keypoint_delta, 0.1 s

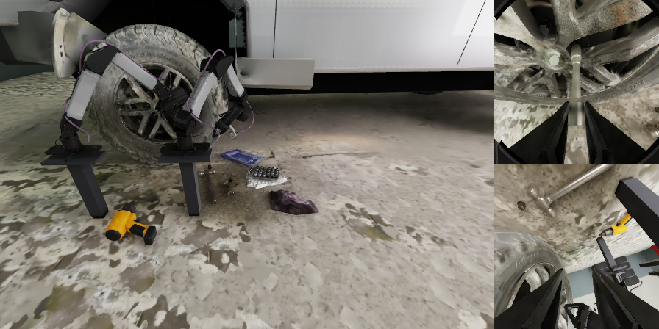R -173 491 1140, -66 73 -17, -4 -26 -96, 39. L -440 390 1217, -36 49 80, 87 49 9, 22. Camera 789, 0 51 86, 100 0 0

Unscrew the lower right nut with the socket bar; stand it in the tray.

R500500500500501504500499496 L500500500481489498519510502
